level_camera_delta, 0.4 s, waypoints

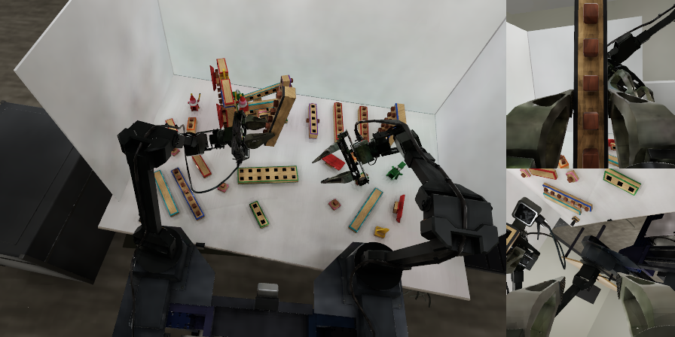R 191 716 407, -85 50 -16, 43 48 -77, 54. L 51 671 513, 93 -36 -5, -3 5 -100, 31. Camera 996, 1 87 50, 100 -1 0

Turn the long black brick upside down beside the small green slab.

R481482504493501514501 L506520486498500487469
